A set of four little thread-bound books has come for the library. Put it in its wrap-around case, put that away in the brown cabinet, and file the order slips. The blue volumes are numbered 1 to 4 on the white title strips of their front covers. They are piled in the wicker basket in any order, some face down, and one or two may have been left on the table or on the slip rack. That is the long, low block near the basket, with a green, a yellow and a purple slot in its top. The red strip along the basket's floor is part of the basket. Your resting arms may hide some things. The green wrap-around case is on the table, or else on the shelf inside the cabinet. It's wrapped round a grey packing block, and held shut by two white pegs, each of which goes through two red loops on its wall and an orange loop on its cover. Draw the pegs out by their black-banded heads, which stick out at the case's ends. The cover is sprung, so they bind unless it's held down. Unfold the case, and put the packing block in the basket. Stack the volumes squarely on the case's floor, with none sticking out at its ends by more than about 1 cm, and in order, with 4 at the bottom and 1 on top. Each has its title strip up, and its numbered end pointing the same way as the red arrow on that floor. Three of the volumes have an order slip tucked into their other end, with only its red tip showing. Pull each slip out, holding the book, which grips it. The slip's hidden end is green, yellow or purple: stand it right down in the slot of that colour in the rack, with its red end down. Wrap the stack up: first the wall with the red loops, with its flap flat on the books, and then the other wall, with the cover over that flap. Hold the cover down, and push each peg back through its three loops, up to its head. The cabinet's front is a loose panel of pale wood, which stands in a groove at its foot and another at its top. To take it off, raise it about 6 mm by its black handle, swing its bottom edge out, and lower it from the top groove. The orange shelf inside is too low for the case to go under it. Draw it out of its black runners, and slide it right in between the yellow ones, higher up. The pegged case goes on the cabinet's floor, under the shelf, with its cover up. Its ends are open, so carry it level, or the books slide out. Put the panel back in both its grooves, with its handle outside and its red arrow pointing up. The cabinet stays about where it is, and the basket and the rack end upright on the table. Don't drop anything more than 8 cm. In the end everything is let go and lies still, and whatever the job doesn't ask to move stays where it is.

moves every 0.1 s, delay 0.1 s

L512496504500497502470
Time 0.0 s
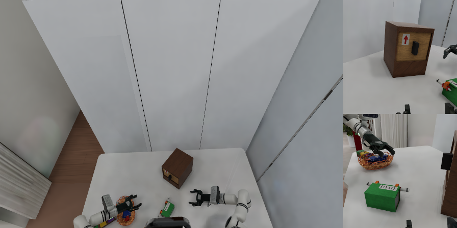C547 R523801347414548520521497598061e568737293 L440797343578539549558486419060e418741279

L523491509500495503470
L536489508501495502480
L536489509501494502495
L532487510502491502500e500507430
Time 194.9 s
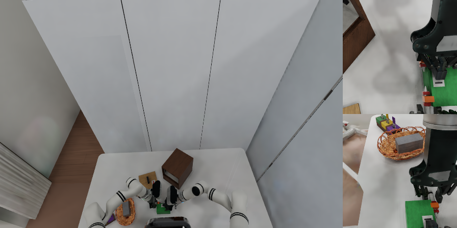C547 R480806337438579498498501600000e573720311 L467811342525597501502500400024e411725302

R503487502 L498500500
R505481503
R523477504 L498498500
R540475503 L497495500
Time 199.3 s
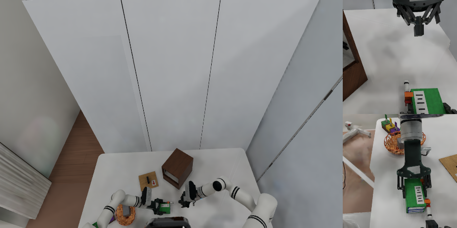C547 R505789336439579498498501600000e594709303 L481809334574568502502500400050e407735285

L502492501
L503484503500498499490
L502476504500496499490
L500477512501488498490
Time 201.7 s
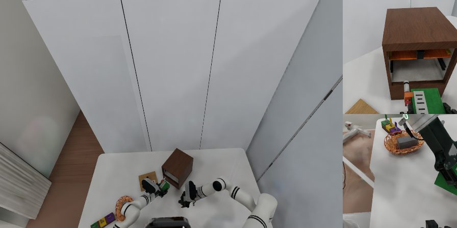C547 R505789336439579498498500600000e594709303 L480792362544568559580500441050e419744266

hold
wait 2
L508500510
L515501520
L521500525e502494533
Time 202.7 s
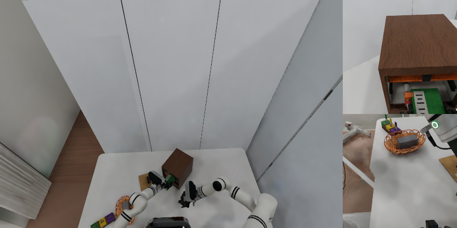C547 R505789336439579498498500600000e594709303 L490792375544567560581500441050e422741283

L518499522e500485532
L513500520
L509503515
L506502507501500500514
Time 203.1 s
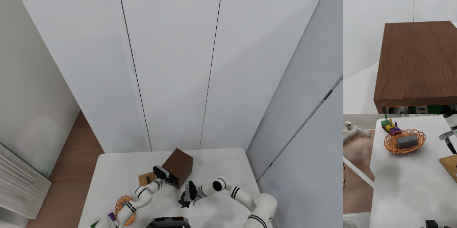C547 R505789336439579498498500600000e594709303 L496793383544567560581500441050e424737292

L502502501500500500511e496495506
L500502500500500500509e494496505
L497502501
L497503500
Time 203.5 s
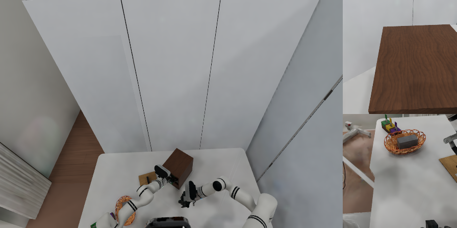C547 R505789336439579498498500600000e594709303 L497792383545566560580500441059e424736294

L497503499
L498503499
L498502499
L499501500
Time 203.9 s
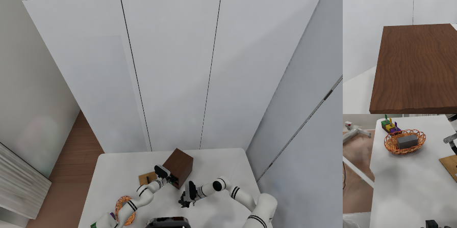C547 R505789336439579498498500600000e594709303 L497793383544567560580500441059e424736294

hold
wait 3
L499498498
L497496496
L496494494
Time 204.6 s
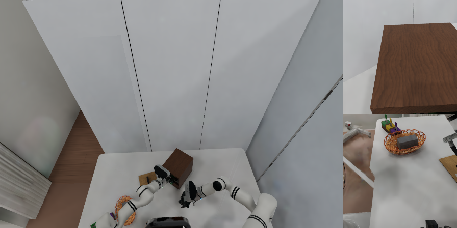C547 R505789336439579498498500600000e594709303 L496792383544566560580500440059e422735294

L494495494e486494504
L492491490e480493502
L487484489
L486489482507500495461
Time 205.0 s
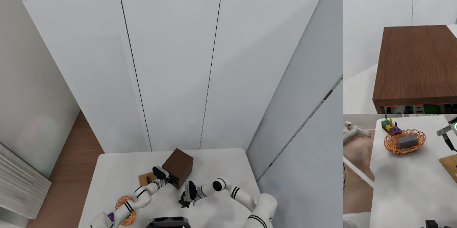C547 R505789336439579498498500600000e594709303 L494787379545566560580500440059e417736290

L483500477512499491461
L482509475513498490472
L485507478514499489491
L495512489510500491500
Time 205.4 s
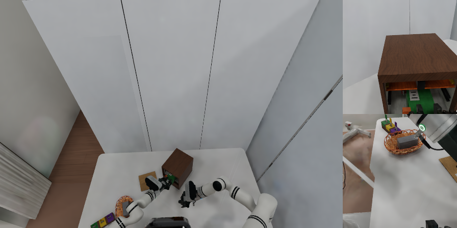C547 R505789336439579498498500600000e594709303 L489787370553546571580500440021e412740274

L500519501506499495500
L506508506503500498500e514505498
L507500505
L505497505499499497500
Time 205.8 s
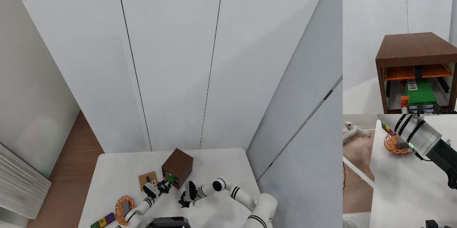C547 R505789336439579498498500600000e594709303 L489792371554541573580500440021e414742269

L504500504
L504499505
L504498505
L506498507
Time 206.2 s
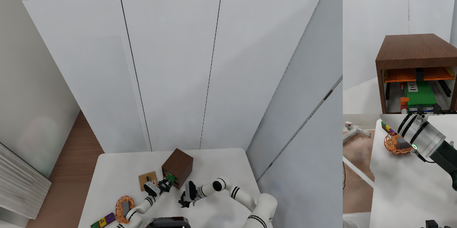C547 R505789336439579498498500600000e594709303 L491793372554541573580500440021e415743271

L508498510
L509498511
L510498511
L509498511e512502507
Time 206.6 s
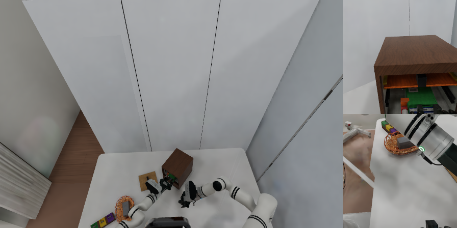C547 R505789336439579498498500600000e594709303 L493793376554541573580500441021e418743274

L510497511e512501507
L511498510499499497500
L510499510
L510498510
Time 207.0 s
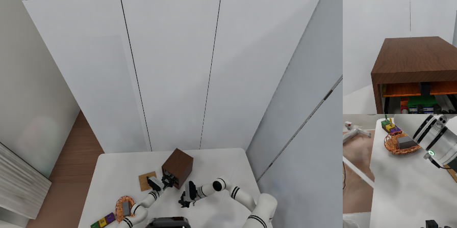C547 R505789336439579498498500600000e594709303 L496793380554541573580500441021e422743278

L510497511
L509497510
L508497509
L498498492
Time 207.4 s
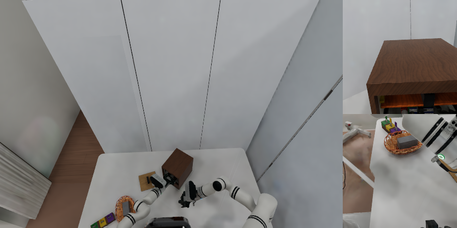C547 R505789336439579498498500600000e594709303 L499793384554541573580500441021e423742279

L489498475
L482503472
L480504477
L483501480
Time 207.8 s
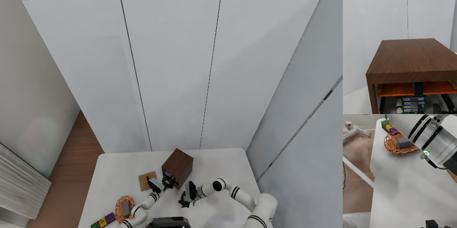C547 R505789336439579498498500600000e594709303 L495791375555540573580500440021e420743272

L484501480
L483502480
L483501480
L489501488
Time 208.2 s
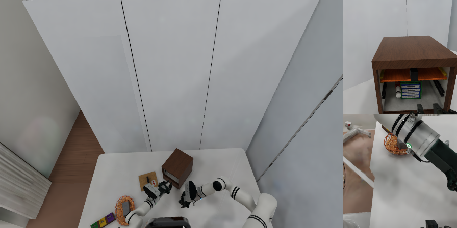C547 R505789336439579498498500600000e594709303 L489792367555540573580500440021e415743265

L495501496
L500499500
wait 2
L495499502503503510509
L490500503505505519509
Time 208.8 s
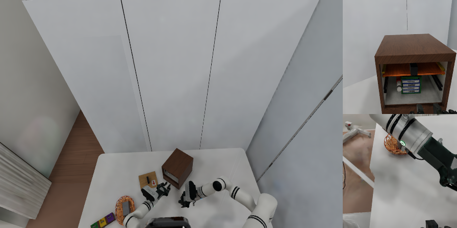C547 R505789336439579498498500600000e594709303 L487792366554542573579505439023e413743263

L484499506508510530507
L479501507510514540500
L482499508509511531500
L489499505505507519500
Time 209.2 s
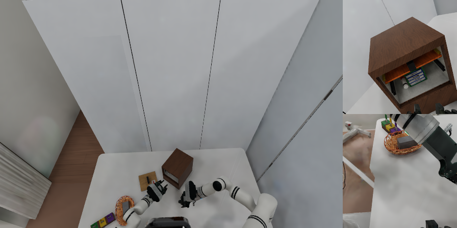C547 R505789336439579498498500600000e594709303 L480792368543555572557545432029e413742266

L491501503503506515500
L493499504503507515500
L492499504502507515500e501499510
L492498504503507515500e502499509
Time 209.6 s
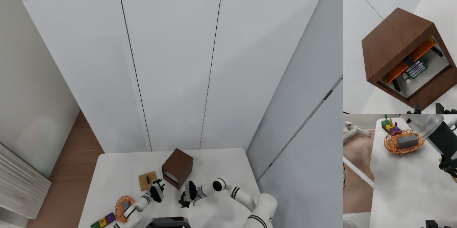C547 R505789336439579498498500600000e594709303 L476792370536561570538559429029e411741272

L488499505503512525500
L481500507504520537500
L476497511503524541500
L475497511501525541500e486457566
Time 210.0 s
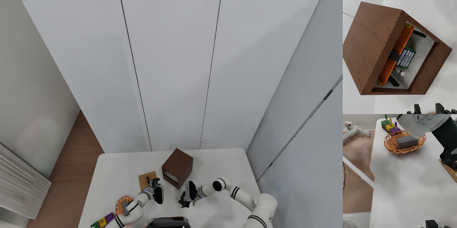C547 R505789336439579498498500600000e594709303 L469793371521574564482567428029e409732288

L476496512499527540500e492449566
L473494514498528540500
L474494514495528537500
L477496512492529536500
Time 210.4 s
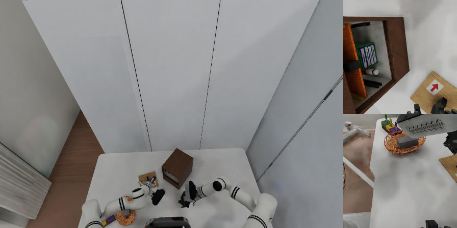C547 R505789336439579498498500600000e594709303 L460794374503583556429541443029e409717307

L477497513491529533500
L479499513490528531500
L487507513494515518500e521483515
L497514513498504505500e515498505
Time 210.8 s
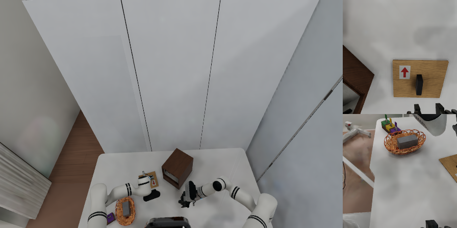C547 R505789336439579498498500600000e594709303 L450795379486587547405500470029e416706317

L502511506
L502504501
L503501499
hold
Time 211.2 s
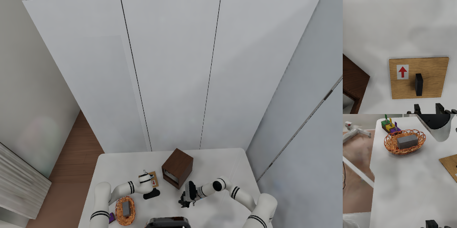C547 R505789336439579498498500600000e594709303 L450798381486587546404500471029e419706318

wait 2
L501509501
L500519501
L500533501
L500542501
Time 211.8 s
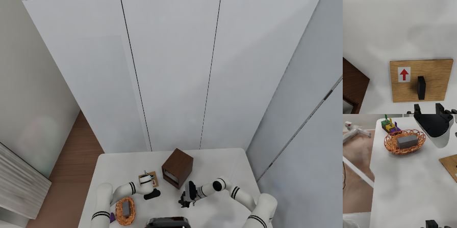C547 R505789336439579498498500600000e594709303 L450804382486587547404500471029e422709317

L501534501
L502522501
L500515504
L498514505
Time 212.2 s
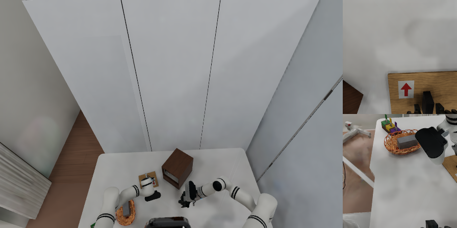C547 R505789336439579498498500600000e594709303 L449815384486587547404500471029e426715315

L500509502500500499471
L502503500500501499471
L501501499500501500482
L500501499500500500489
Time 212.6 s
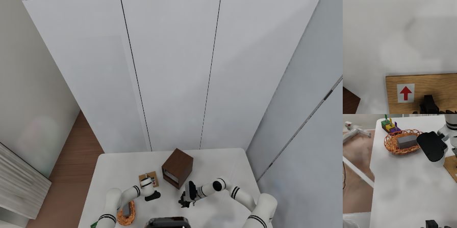C547 R505789336439579498498500600000e594709303 L450817384487587547404500472012e428716314

L500501499500499500489
L500501499500500500489
hold
hold
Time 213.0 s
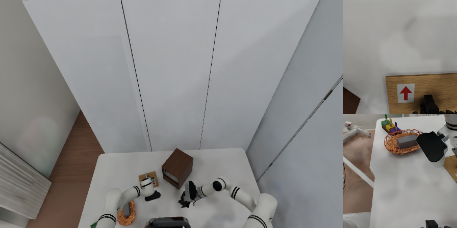C547 R505789336439579498498500600000e594709303 L450817384486587547404500472012e428716314

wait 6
L499498499
L499495499
L499492501
L498491502
L500481502
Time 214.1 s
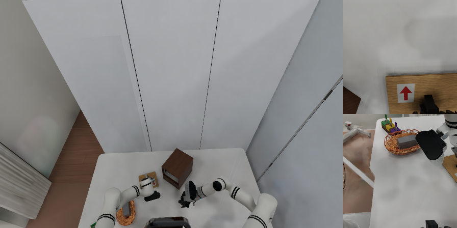C547 R505789336439579498498500600000e594709303 L449815384487587547404500472012e425715315

L501472501500499499490
L508468490504486487490
L514468477507474476490
L516475470507470470490
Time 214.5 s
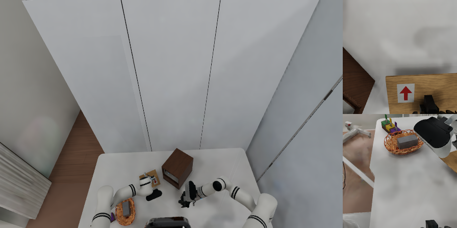C547 R505789336439579498498500600000e594709303 L456804378495587548413520455012e417714313

L513480471507468468490
L515485473504468466490
L517487476502468465490
L519490481499468464490
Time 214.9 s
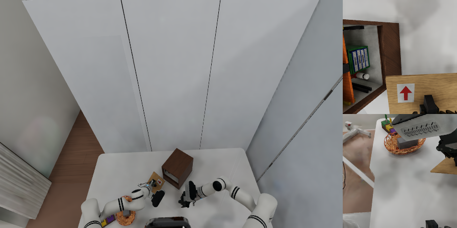C547 R505789336439579498498500600000e594709303 L463796367513582556463557426012e405723299

L522493483497470462490e492527457
L522494490495471461490e496522459
L522494494494472461490
L522496499491473461490
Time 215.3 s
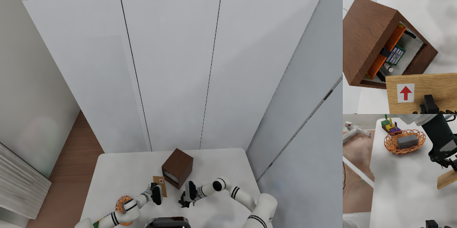C547 R505789336439579498498500600000e594709303 L473793363532573561530553421012e403733283

L524498501489474460490
L523500509487475460490
L526502513486477460490
L524500520491487476490
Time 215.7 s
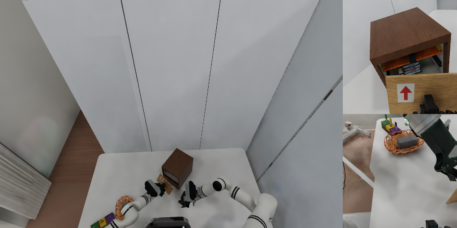C547 R505789336439579498498500600000e594709303 L482793366548561563575508435012e409740273

L522499523497495491490e512499525
L515495517e505497520
L506496506
L500499501
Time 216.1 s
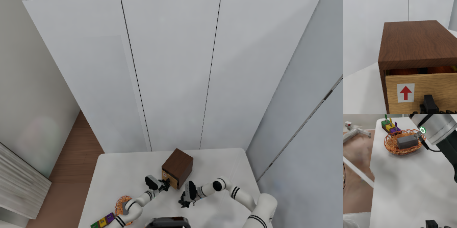C547 R505789336439579498498500600000e594709303 L488792371550559564579500438012e412740277

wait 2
L501500503
L503500505
L504500506
L504498505500501500490e499496510
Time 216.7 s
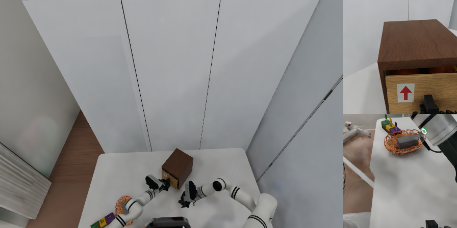C547 R505789336439579498498500600000e594709303 L488793372550559563578500438012e413740278

L501499504e496495510
L499499504
L499500504500498500490
L503499504
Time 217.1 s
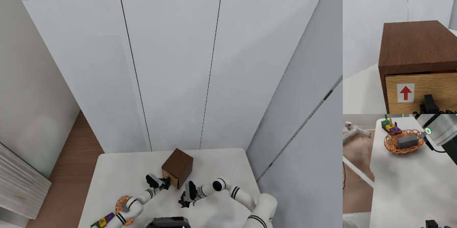C547 R505789336439579498498500600000e594709303 L489793374550559563578500438012e413739280

L504499503500497500490
L504500504500497500490
L504499502e503500504
L501498501e497497506
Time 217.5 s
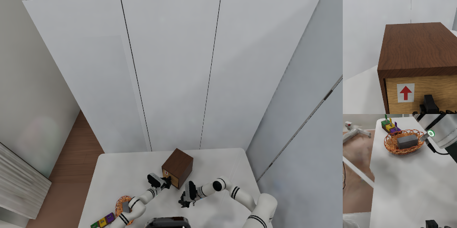C547 R505789336439579498498500600000e594709303 L490793375548559565581499441012e416740280

L500495502
L501494502
L501494502
L501493502
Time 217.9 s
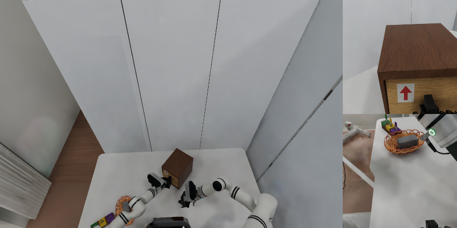C547 R505789336439579498498500600000e594709303 L490791375548559565580500440012e415740281

L501492502
L500493502
L500494502501500499490
L500496501
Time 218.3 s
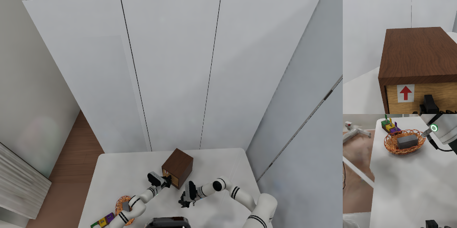C547 R505789336439579498498500600000e594709303 L491789375548559565580500440012e415739282

hold
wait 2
L500500501
L501499502502499499490
L501500503503499498490
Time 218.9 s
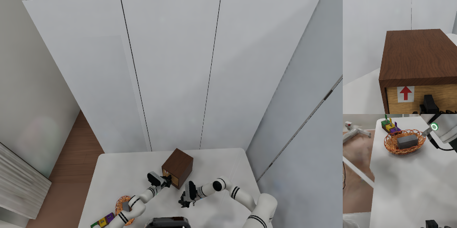C547 R505789336439579498498500600000e594709303 L491789376548558566580500441012e415740281

L502501503504500497490
L502501503505500497490
L502501502505500496490
L502502501503500498490
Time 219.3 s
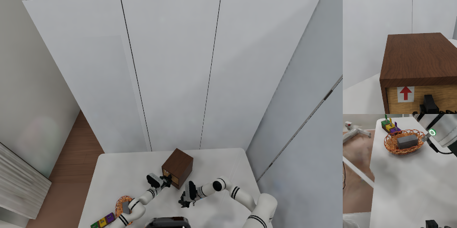C547 R505789336439579498498500600000e594709303 L491789377551551569581500441012e415741279

L501504500
L501505500
L499505500
L500504500
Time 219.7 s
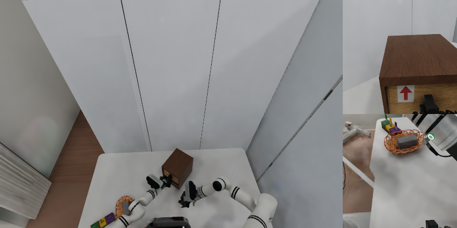C547 R505789336439579498498500600000e594709303 L491790377551550570581500441012e416741278

hold
hold
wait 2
R500500500500500500540 L500500500500500500517
R500500500500500500540 L500500500500500500517
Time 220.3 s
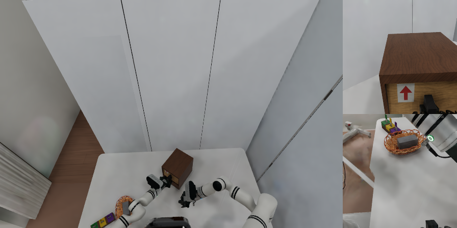C547 R505789336439579498498500600008e594709303 L491791377551550570581500441013e416741278

R500500500500500500540 L500500500500500500514
R500500500500500500531
R500500500500500500518
R500500500500500500508
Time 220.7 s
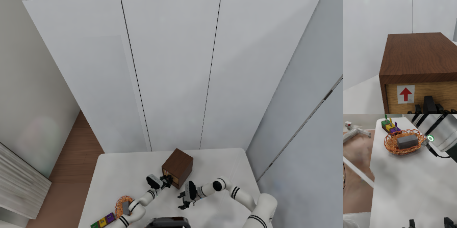C547 R505789336439579498498500600058e594709303 L491790377551550570581500441027e416741278

hold
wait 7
L498498497
L496496494
L494496493
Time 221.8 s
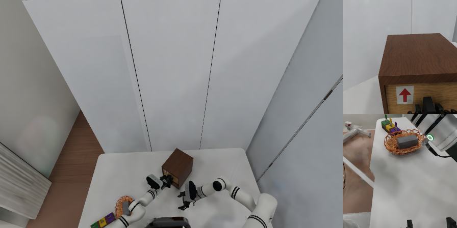C547 R505789336439579498498500600059e594709303 L491789376551550570581500441027e415741277

L492498493
L491496491500500500533
L490494488500500500533
L485490483499499500522e490500479
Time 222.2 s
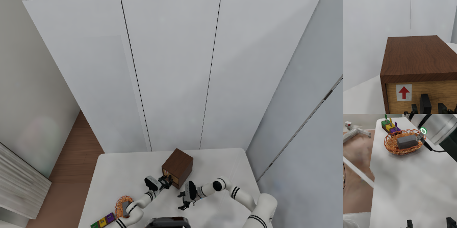C547 R505789336439579498498500600059e594709303 L489787372552549570580500441055e412741273

L482487478499499501505e488499475
L483490481
L486495486
L492499493
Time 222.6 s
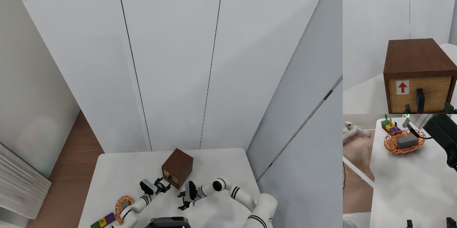C547 R505789336439579498498500600059e594709303 L483782365551550570581501441059e408741266

L497500497
L499501498
hold
hold
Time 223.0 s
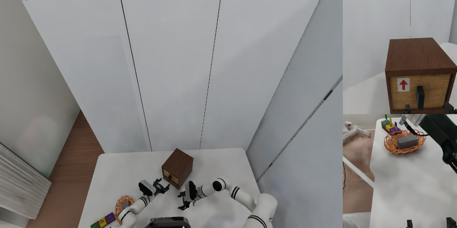C547 R505789336439579498498500600059e594709303 L483782365551550570581501441059e407740265

hold
hold
hold
hold
